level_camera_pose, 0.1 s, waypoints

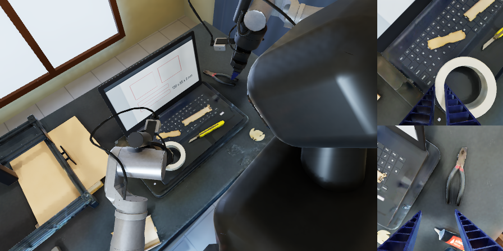R 177 734 666, -20 98 4, 25 1 97, 60. L -103 762 325, 5 87 50, 99 0 -10, 17. Camera 845, 0 87 50, 100 0 0
R544683417480598504525501597060 L474690331505587550599500490017

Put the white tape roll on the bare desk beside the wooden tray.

R539684402475597499502502600054 L465687321501587549600500497000
